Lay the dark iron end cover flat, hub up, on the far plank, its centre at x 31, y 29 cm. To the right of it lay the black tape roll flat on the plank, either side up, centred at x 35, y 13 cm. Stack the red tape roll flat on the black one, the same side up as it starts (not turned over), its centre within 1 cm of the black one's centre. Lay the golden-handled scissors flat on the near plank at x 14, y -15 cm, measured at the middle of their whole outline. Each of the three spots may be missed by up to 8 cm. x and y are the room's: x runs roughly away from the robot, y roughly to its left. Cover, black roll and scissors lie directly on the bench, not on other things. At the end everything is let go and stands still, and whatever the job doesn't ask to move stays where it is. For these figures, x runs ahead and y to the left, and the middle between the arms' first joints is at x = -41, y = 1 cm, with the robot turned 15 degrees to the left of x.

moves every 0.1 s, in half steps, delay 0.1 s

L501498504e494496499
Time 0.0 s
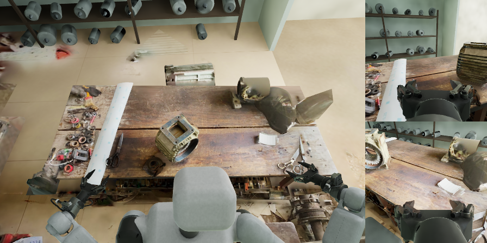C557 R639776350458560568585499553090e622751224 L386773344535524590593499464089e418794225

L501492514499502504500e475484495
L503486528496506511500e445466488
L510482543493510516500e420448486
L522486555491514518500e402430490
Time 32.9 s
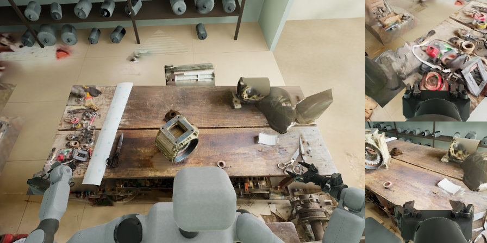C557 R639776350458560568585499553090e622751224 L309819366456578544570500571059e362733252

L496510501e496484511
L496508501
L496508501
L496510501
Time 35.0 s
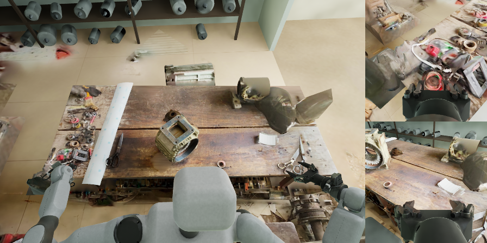C557 R639776350458560568585499553090e622751224 L308821367455578543570501571043e361731254

L504498501500500500460
L507478503
L509456504
L530436521
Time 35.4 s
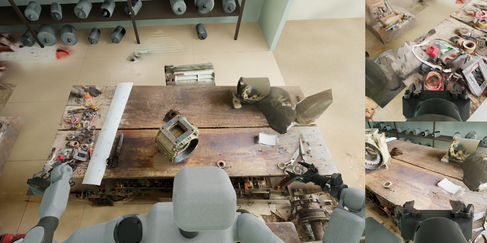C557 R639776350458560568585499553090e622751224 L309818366455579542570502571043e361731253

L553430533
L575432545
L581438544
L584440546
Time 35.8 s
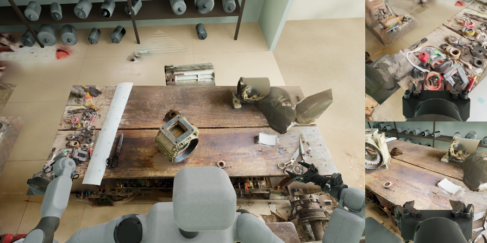C557 R639776350458560568585499553090e622751224 L319805372455579542569501572043e362732253

L582440546
L582440546
L581442544
L570450540
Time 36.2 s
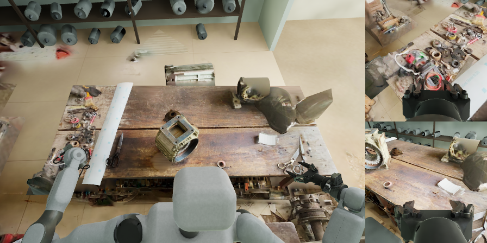C557 R639776350458560568585499553090e622751224 L335794380455579542570501572043e361730259

L559456534
L532476518
L512492508
hold
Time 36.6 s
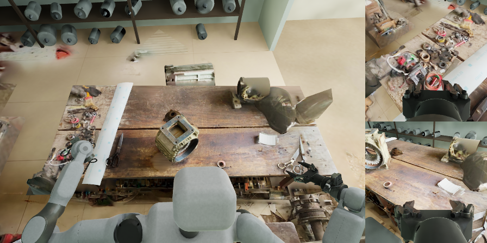C557 R639776350458560568585499553090e622751224 L345787385455578543570501571043e360728265

hold
L514492512502504500490e499498506
L553470545507514503490e499488527
L610440587509530506490e499474559
L672416615514544510490e502460587
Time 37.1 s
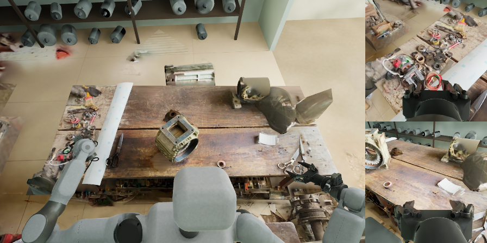C557 R639776350458560568585499553090e622751224 L352782391457576548575500566043e360726269

L726400621516556511490e511450606
L776392607519564515490e522442620
L814394578519570515490e538436629
L695442533510544508490e526460576
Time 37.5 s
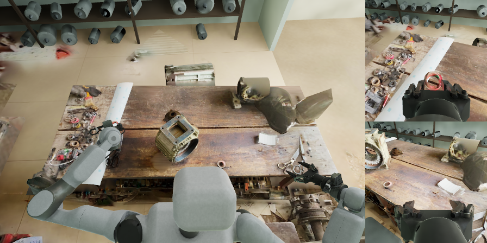C557 R639776350458560568585499553090e622751224 L401762414475566571595502531043e363716290

L702450505510546508490e534460575
L783444482515564514490e558444605
L718458478510548510490e547456579
L690476451508544509490e551462566
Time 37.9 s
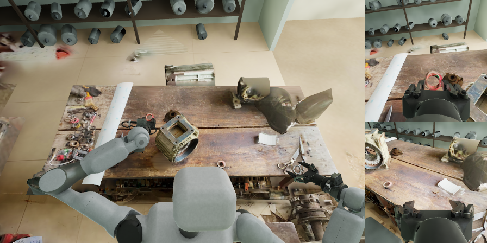C557 R639776350458560568585499553090e622751224 L450750415500558581599509494043e373705310

L745478416510560512490e575450586
L779486371509572515490e595442594
L721502363506562513490e589452573
L670510373504552511490e577462555
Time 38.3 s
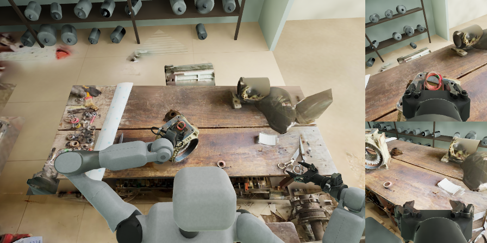C557 R639776350458560568585499553090e622751224 L497747396529555579587518455043e387696326

L617512397503538508490e560474540
L564508437503522504490e537486522
L524504475500508502490e514494508
L507500495
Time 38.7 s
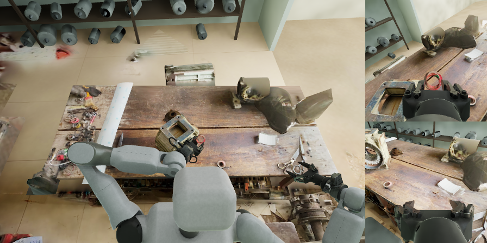C557 R639776350458560568585499553090e622751224 L518749378543555571574524437043e398691333

hold
hold
hold
L513538506492502499490e513512514
L541638511474504501490e544542551
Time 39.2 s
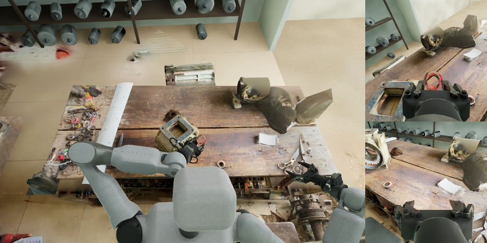C557 R639776350458560568585499553090e622751224 L519750378544556570573523436043e400693335

L561758501454506504490e583584584
L562826472449510508490e604616591
L528704476471506505490e562576550
L515672461477506506490e555568533
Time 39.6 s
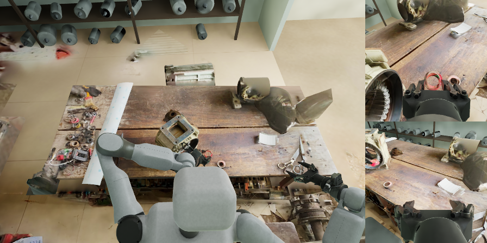C557 R639776350458560568585499553090e622751224 L531797376546573550569506428042e414707348

L523642461484510503490e552562527
L504598465487506506490e531542515
L500520498
hold
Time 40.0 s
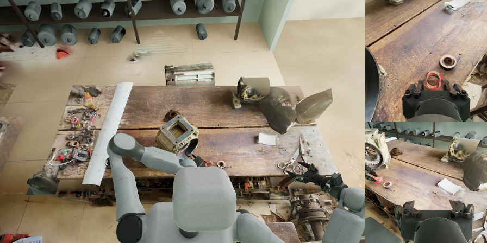C557 R639776350458560568585499553090e622751224 L533819370546579541566500425042e422716352

hold
hold
L502506498
L500508498
L500510500
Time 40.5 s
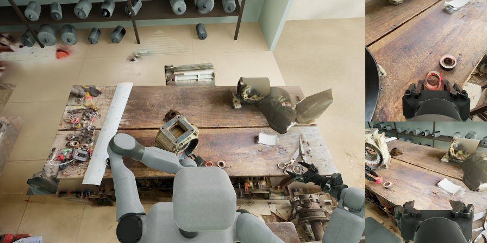C557 R639776350458560568585499553090e622751224 L534819370546579541566500425042e422717353

L500510500e492524499
L500510500e490528500
L498508500
L498502502
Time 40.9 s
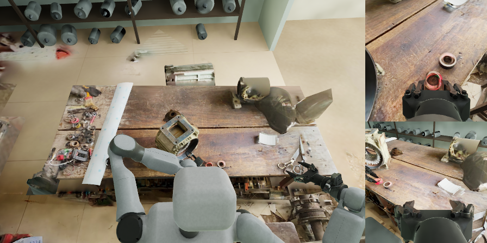C557 R639776350458560568585499553090e622751224 L534821370547579540565500424042e421720353

L496502503
L496502503
L496502503
L496502503
L496502503
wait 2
L498502502500500500520
L498502500500500500520
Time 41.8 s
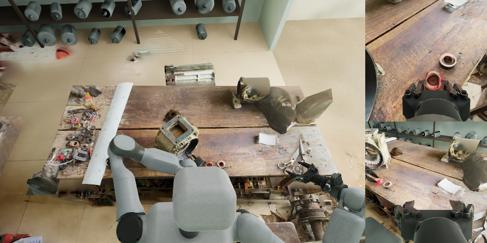C557 R639776350458560568585499553090e622751224 L534821370547579541566500425043e421720353

L500500500500500500517
L504496497502500500506
L501468496e485500495
L498444490e476484490
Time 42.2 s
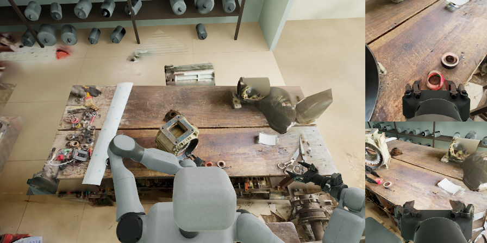C557 R639776350458560568585499553090e622751224 L533821370546579541566501425061e420720352

L493412493
L489390494503500495500
L490380500508498490500
L487384498510498490500
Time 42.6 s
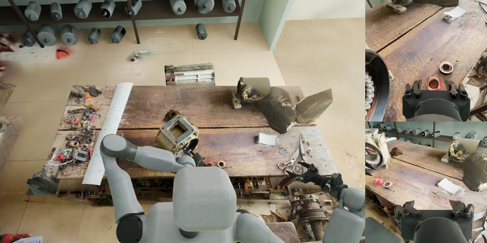C557 R639776350458560568585499553090e622751224 L531803369547577542567500425061e413712349

L487384496511498492500
L487382498511496492500
L484384499510496490500
L480386502510498490500
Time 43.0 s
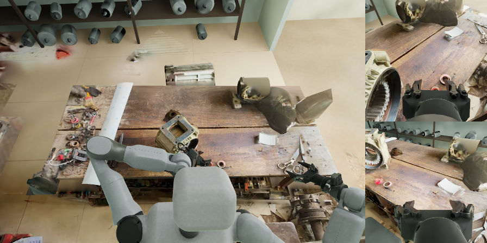C557 R639776350458560568585499553090e622751224 L528780369551571548569500427061e404702342

L470388504512498490500
L464390503512496490500
L447398502510496490500
L438404503510498490500
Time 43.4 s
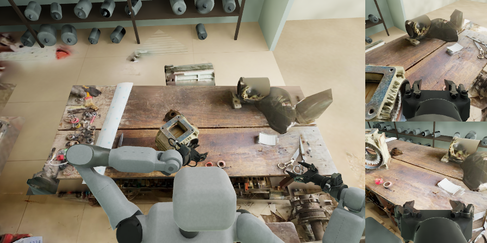C557 R639776350458560568585499553090e622751224 L521757370554564555571501429061e392696330

L434426506508496490500
L436442506509496492500e435502414
L464470501506498497500e466496447
L488490500
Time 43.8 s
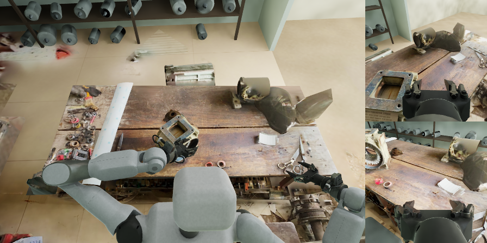C557 R639776350458560568585499553090e622751224 L508743371557557559572500431061e378696315

hold
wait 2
R499500504e502498502
R491498518499498496500e507488505
R480498536501498492500e514476510
